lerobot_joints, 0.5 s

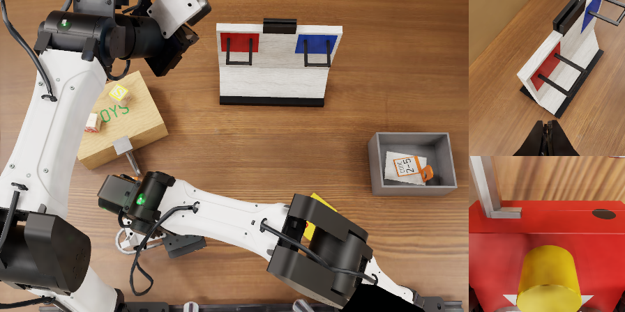R joints 68 126 97 -63 9 -40, 180 123 58, 12 -8 -99, 95 31 9, 76. L joints -9 102 100 -51 30 40, 436 94 285, 44 -59 -68, -84 -54 -8, 0. Camera 12 24 910, 33 0 -94, -2 -100 -1
{"right_j1.pos": 67.5, "right_j2.pos": 126.4, "right_j3.pos": 97.5, "right_j4.pos": -63.0, "right_j5.pos": 8.7, "right_j6.pos": -40.3, "right_grip.pos": 84, "left_j1.pos": -9.3, "left_j2.pos": 102.1, "left_j3.pos": 99.8, "left_j4.pos": -50.6, "left_j5.pos": 30.2, "left_j6.pos": 39.8, "left_grip.pos": 0}

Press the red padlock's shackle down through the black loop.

{"right_j1.pos": 65.3, "right_j2.pos": 110.6, "right_j3.pos": 73.7, "right_j4.pos": -38.2, "right_j5.pos": 17.3, "right_j6.pos": -27.9, "right_grip.pos": 65, "left_j1.pos": -10.1, "left_j2.pos": 111.7, "left_j3.pos": 107.1, "left_j4.pos": -43.1, "left_j5.pos": 48.0, "left_j6.pos": 38.4, "left_grip.pos": 0}
